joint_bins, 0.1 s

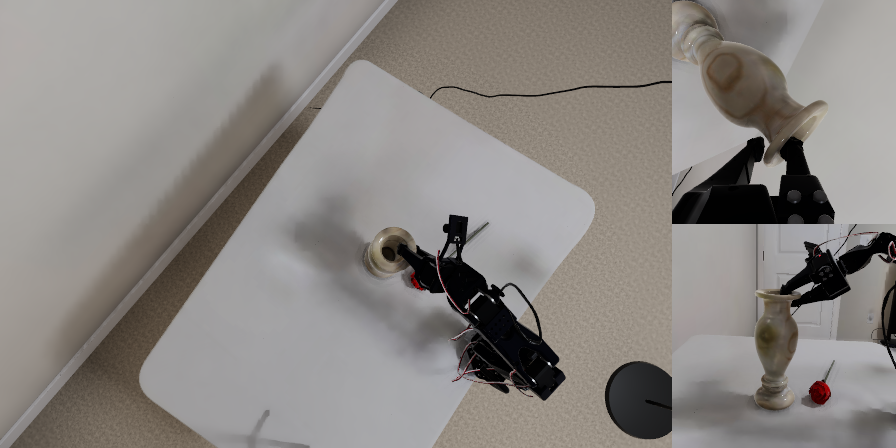R joints 3 -42 26 49 35, 244 -5 197, 83 -6 -56, 51 51 69, 11. Camera 261 136 975, 12 -12 -99, -74 -68 0

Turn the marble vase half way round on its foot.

126 136 113 143 114 11
